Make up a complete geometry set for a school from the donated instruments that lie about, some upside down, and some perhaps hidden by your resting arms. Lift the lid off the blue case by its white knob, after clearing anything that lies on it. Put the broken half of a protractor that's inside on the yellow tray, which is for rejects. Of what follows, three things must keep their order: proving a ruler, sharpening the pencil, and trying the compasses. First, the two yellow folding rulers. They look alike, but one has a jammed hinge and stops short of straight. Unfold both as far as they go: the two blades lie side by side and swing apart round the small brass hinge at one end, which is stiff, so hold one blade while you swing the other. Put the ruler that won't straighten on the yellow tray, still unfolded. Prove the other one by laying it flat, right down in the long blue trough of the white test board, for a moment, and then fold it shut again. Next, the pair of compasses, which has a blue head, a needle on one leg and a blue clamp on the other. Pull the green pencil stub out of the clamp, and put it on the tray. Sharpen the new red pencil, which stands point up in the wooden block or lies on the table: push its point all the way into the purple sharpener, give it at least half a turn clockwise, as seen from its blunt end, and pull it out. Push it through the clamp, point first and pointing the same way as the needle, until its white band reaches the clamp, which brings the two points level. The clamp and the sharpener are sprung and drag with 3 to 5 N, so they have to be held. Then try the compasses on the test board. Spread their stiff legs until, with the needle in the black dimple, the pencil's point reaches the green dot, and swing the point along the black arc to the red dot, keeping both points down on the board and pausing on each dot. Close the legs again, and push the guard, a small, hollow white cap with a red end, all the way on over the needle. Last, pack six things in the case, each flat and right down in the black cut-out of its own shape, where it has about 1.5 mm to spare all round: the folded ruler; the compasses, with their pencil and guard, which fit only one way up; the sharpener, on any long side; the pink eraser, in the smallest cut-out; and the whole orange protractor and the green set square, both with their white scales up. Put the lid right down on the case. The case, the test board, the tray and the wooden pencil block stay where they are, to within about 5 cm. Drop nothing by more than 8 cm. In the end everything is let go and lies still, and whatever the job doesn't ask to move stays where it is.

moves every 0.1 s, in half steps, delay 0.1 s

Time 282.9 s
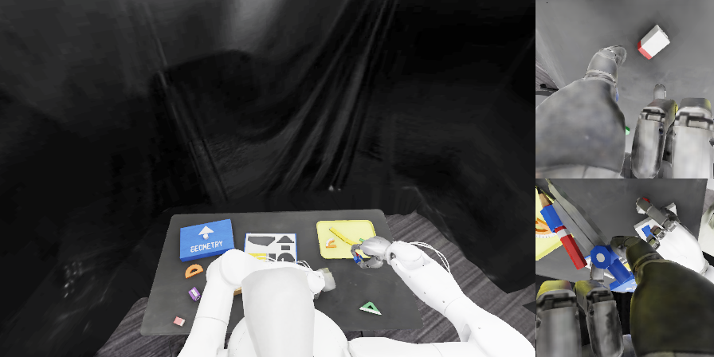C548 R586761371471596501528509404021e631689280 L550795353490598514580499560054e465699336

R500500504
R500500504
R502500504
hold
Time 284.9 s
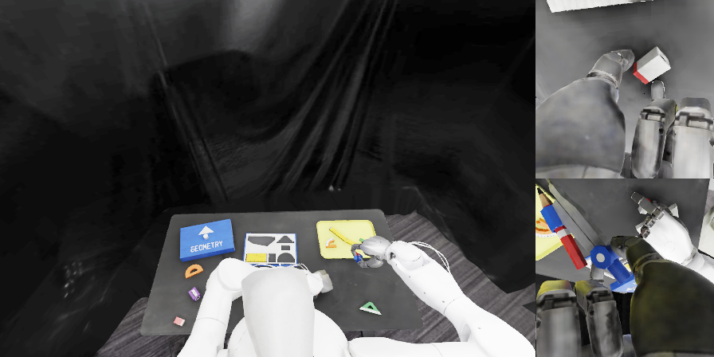C548 R586761371472596501528510404021e631689280 L549805354488598513577501564036e462713334

hold
L500500498500500500463
L500500498500500500463
L500500500500500500487
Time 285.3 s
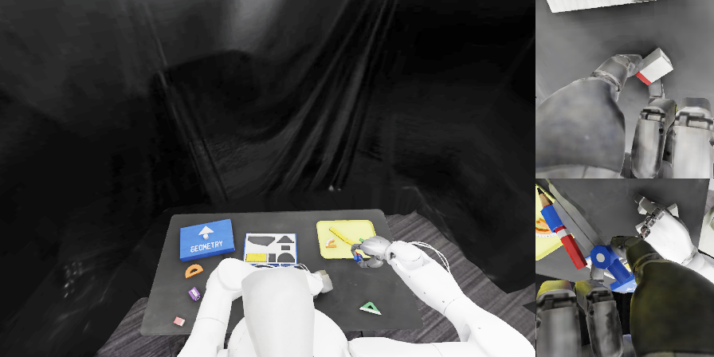C548 R586761371472596501528510404021e631689280 L549805354488598513577501564016e462713334

L498500500500500500487
L500500500500500500487
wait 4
R492496499488512527490 L500486500
R484494501475524552490 L500472500
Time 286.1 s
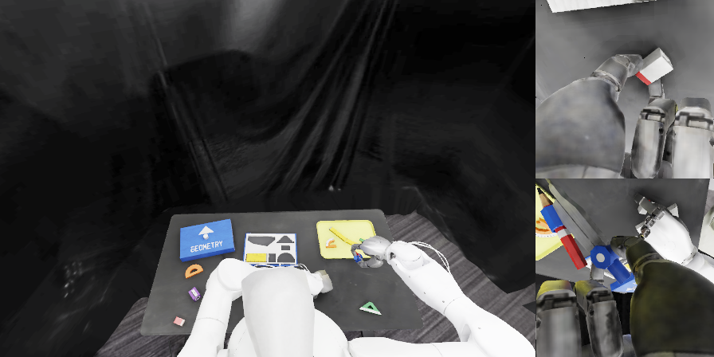C548 R586760371468595500525509404021e631690280 L549804354488598513577501564016e461713334

R480494498469526557490 L498458504500496498490
R482492498469526557490 L497452506498494496490e468498503
R480494500467526557490 L490452517491486489490e452508502
R480494498463524555490 L484454525484478482490
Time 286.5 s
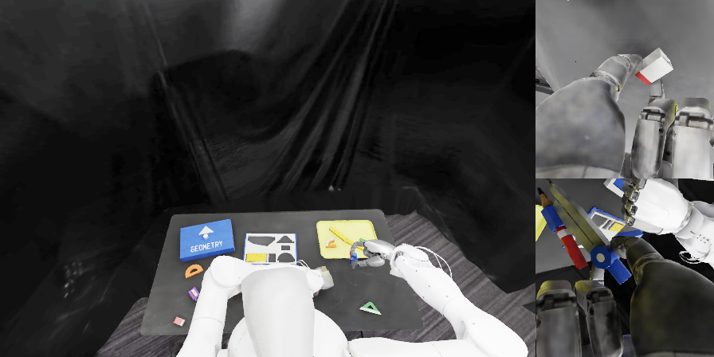C548 R582759371430571491505492400021e631694282 L549795355491599511575500567016e456711335

R478494498461522553490 L483452529482474480490
R476496500459522553490 L483452531482472478490
R474496500457520552490 L481454530482472478490
R474496498457520552490 L481454530482472478490
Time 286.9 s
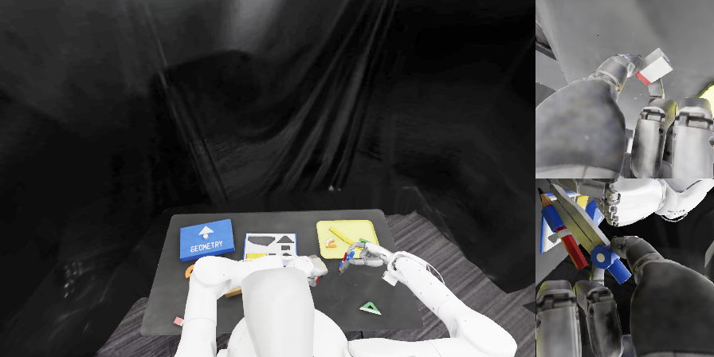C548 R577757371406533490497462408021e630699284 L545785361505600496560500580016e445711335

R474498498453518550490 L481452530482472478490
R470498497451516550490 L481454530482472478490
R468498499453516550490 L481454530482472478490
R466500499452514548490 L483454529480472478490
